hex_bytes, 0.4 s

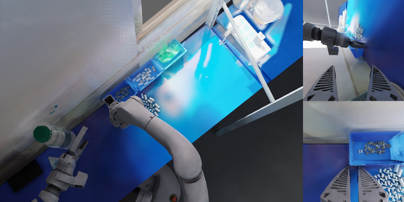R -155 1374 238, -14 98 16, 77 1 64, 25. L -282 1243 125, 35 37 86, -16 93 -33, 119. Camera 1393, 0 98 22, 100 0 0

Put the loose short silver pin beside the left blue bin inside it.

84E7E784981F79A7F8C7480080080080080080001C
